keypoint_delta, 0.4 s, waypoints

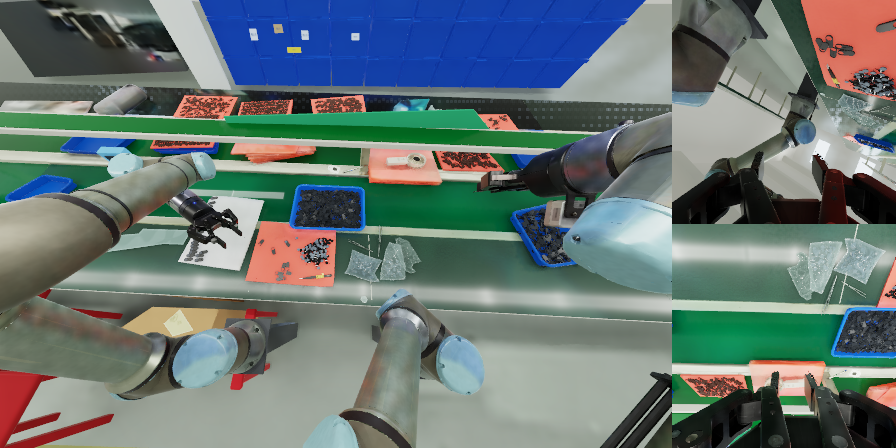R 352 352 268, -1 88 47, -100 -2 2, 30. L -324 540 217, 81 15 -56, 47 40 79, 54. Camera 773, 0 90 44, 100 0 0

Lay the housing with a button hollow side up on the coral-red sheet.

R500500500505500500496500500 L485529507512464528527464531
